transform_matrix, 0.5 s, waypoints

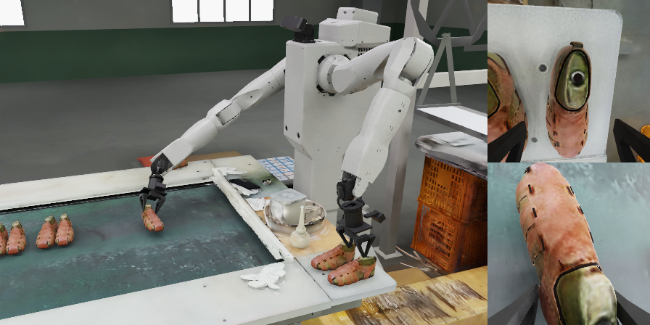R 791 28 19, 33 62 -71, 92 -4 40, 52. L 220 688 103, -15 10 -98, -3 99 10, 76. Camera 981 1777 865, -31 -89 -34, -94 33 0
right matrix: -0.220 0.917 0.333 0.791 0.787 -0.035 0.617 0.028 0.577 0.397 -0.713 0.019; gripper: 0.052
left matrix: -0.989 -0.028 -0.146 0.220 -0.042 0.994 0.100 0.688 0.142 0.105 -0.984 0.103; gripper: 0.076

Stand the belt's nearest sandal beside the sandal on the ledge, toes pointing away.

right matrix: -0.046 0.888 0.457 0.771 0.786 -0.250 0.565 -0.029 0.616 0.386 -0.687 0.098; gripper: 0.011
left matrix: -0.988 -0.028 -0.152 0.221 -0.045 0.993 0.105 0.688 0.148 0.111 -0.983 0.103
